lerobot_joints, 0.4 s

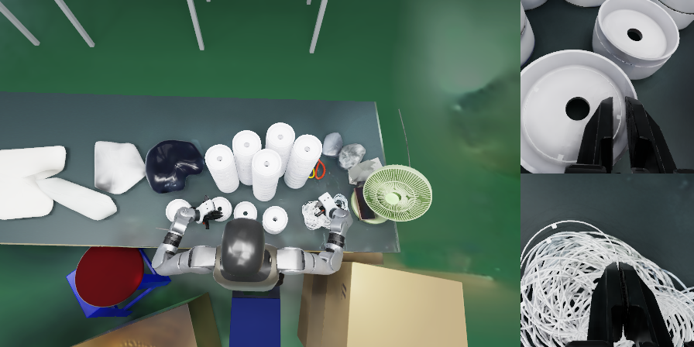R joints -4 -51 -13 15 7 26 63, 245 -312 28, 48 35 -80, 57 -82 -2, 0. L joints 4 57 -3 -16 -26 23 -62, 191 129 56, 16 -78 -60, -91 -35 21, 8. Camera -19 -33 1155, 35 -1 -94, 2 -100 1
{"right_j1.pos": -4.4, "right_j2.pos": -50.8, "right_j3.pos": -13.5, "right_j4.pos": 14.7, "right_j5.pos": 6.9, "right_j6.pos": 25.5, "right_j7.pos": 62.8, "right_grip.pos": 0, "left_j1.pos": 3.6, "left_j2.pos": 57.0, "left_j3.pos": -3.2, "left_j4.pos": -16.5, "left_j5.pos": -26.4, "left_j6.pos": 23.5, "left_j7.pos": -62.1, "left_grip.pos": 10}

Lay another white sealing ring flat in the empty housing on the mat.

{"right_j1.pos": -3.8, "right_j2.pos": -51.5, "right_j3.pos": -14.3, "right_j4.pos": 12.8, "right_j5.pos": 7.4, "right_j6.pos": 27.2, "right_j7.pos": 63.3, "right_grip.pos": 0, "left_j1.pos": -3.0, "left_j2.pos": 61.7, "left_j3.pos": -3.6, "left_j4.pos": -26.4, "left_j5.pos": -29.9, "left_j6.pos": 31.5, "left_j7.pos": -64.2, "left_grip.pos": 27}
